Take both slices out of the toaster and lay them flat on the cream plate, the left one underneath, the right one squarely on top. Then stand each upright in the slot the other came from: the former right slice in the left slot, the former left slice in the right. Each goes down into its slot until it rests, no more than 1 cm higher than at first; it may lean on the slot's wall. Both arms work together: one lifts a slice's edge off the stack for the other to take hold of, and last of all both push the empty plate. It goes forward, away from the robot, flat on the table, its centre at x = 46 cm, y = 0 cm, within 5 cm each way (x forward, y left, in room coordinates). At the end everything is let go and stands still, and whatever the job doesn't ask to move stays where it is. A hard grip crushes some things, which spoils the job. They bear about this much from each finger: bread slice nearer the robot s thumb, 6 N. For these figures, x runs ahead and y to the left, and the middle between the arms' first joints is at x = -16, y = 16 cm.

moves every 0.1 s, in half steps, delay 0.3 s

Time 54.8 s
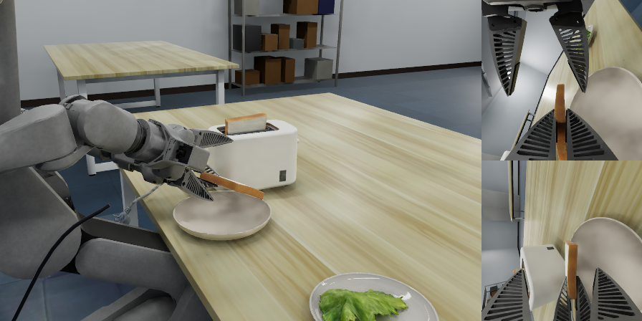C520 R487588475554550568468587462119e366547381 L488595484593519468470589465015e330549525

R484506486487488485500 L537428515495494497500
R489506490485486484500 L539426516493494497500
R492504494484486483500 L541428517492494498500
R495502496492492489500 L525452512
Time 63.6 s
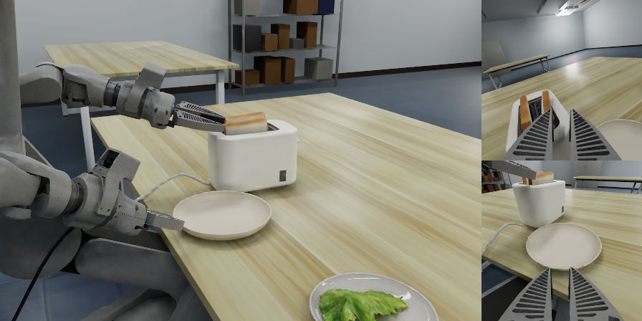C520 R466609456553553566577501437030e382524333 L490574513595530497491520402029e325553503

L483514470496524514500e513490557
L475528473498518514500e504484548
Re512500494 L465542475498514514500
Re512500494 L458550476498510514500
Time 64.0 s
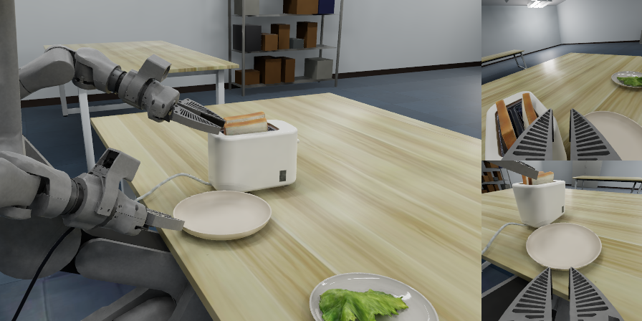C520 R466609456553553566577501437030e382524333 L489574508591537479472516405029e328554513

R501498503 L468536483498506510500
R503496504 L467538485498502508500
R503498504 L460550481498502510500
L457554479498500510500
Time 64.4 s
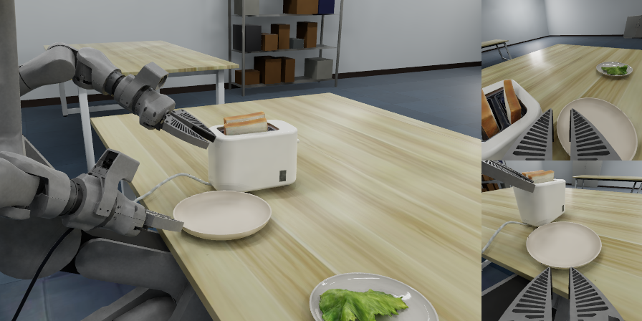C520 R466609456553554565577500437030e383524332 L482583503584546471463511408029e326550518

L456554481498500510500
L454556480498500510500
L458554482498498510500
L470536488497498505500
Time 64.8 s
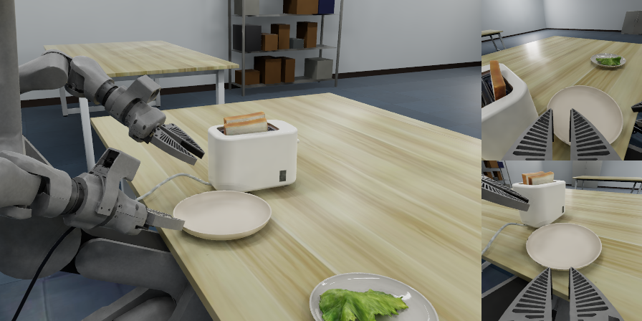C520 R466609456553553566577501437030e383525332 L475591500581550470462507408029e322548516

L476528491497500505500e485484499
L477528492e488486503
L478526490500500504500
L481520489
